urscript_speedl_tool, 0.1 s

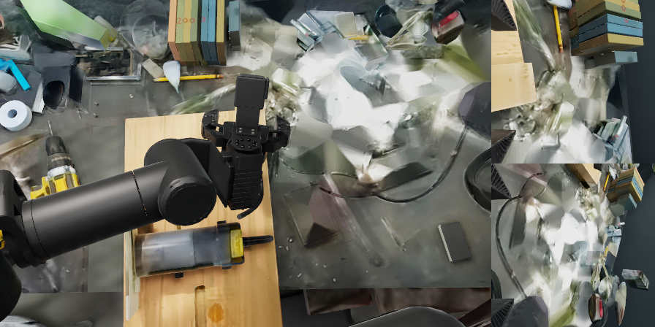R 439 642 179, -45 62 65, 83 2 55, 108. L 3 732 326, 4 71 70, 99 4 -10, 108. Camera 824, 0 96 30, 100 0 0

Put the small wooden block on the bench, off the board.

speedl(in_tool([0.000, 0.000, 0.000, 0.00, 0.00, 0.00]), a=5) # right
rq_move(0) # right
speedl(in_tool([-0.075, 0.007, -0.017, 0.24, -0.21, -0.35]), a=5) # left
rq_move(0) # left
